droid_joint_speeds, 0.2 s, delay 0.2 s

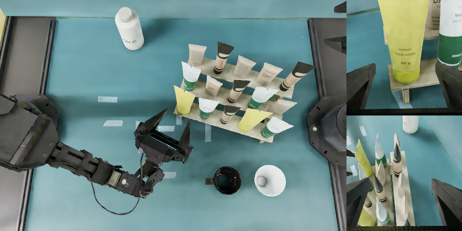R joints -24 -55 28 0 58 1, 90 -254 398, 33 79 -52, 92 -39 -1, 62. L joints -27 34 16 84 83 -139, 12 12 95, 89 -42 -15, -43 -90 -2, 62. Camera -173 -2 778, 27 3 -96, 2 -100 -3

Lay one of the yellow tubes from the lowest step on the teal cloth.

[-0.01, 0.00, -0.01, 0.00, 0.00, 0.00, 0.00, 0.00, 0.00, 0.00, 0.00, 0.00, -0.01, 0.00]
